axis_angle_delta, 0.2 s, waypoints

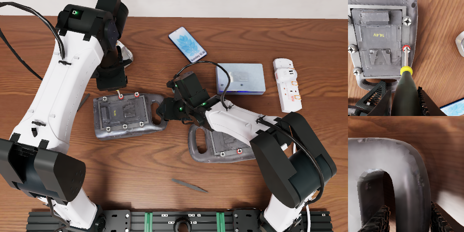R 341 55 43, 22 59 -78, 14 -81 -57, 33. L 360 181 215, 9 7 -99, 98 19 10, 20. Camera 64 34 792, 33 -1 -94, 0 -100 1

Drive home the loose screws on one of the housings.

right position: 0.0 0.0 0.0; rotation: -0.34 0.77 -0.54 0.2; gripper: 0.0
left position: -0.1 0.0 0.4; rotation: -0.07 -0.82 -0.57 0.8; gripper: 0.0
